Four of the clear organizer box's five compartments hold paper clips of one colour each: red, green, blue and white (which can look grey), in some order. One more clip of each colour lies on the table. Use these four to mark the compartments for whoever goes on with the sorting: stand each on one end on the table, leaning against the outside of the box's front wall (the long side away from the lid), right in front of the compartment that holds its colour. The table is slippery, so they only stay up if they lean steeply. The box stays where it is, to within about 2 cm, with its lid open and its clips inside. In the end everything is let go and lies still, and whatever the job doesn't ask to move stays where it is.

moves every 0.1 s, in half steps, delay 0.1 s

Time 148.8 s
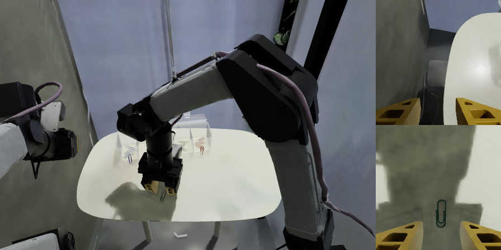C541 R484640344498600490598500481028 L423614359489575565599500516027

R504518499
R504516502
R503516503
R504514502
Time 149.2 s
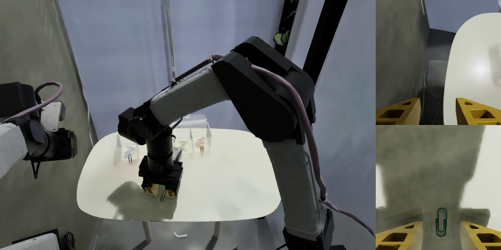C541 R484643344498599490598500481028 L423614359489575565599500516027

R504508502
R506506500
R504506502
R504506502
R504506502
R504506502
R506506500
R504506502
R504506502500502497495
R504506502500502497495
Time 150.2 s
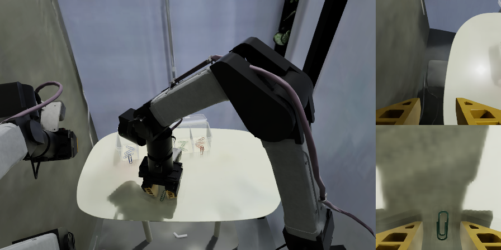C541 R484643344498599490598500481026 L423614359489575565599500516027

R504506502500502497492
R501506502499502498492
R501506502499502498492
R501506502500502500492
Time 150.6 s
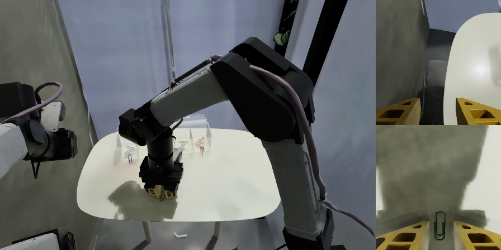C541 R484643344499599490598499481015 L423614359489575565599500516027

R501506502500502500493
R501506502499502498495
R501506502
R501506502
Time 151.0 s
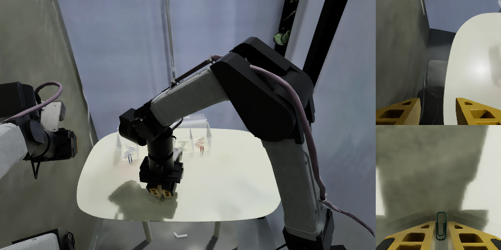C541 R484643344499599490598499481008 L423614359489575565599500516027

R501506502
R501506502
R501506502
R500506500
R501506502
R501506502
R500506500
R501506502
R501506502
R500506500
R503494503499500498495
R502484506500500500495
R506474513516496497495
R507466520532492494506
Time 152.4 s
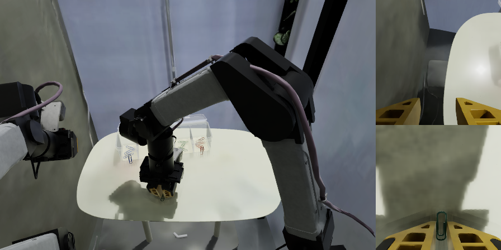C541 R484643344499599489598499481007 L423614359489575565599500516027

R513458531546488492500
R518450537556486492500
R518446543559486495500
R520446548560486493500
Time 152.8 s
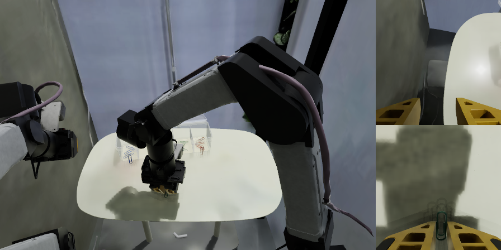C541 R487641347503600509599499486007 L423614359489575565599500516027

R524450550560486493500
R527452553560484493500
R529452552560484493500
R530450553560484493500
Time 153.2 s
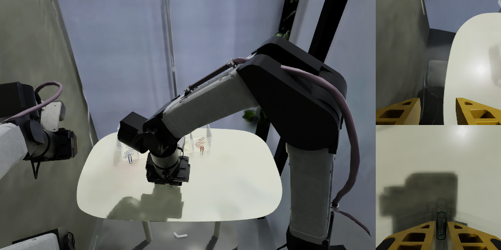C541 R490639354502594535600501493007 L423614359489575565599500516027

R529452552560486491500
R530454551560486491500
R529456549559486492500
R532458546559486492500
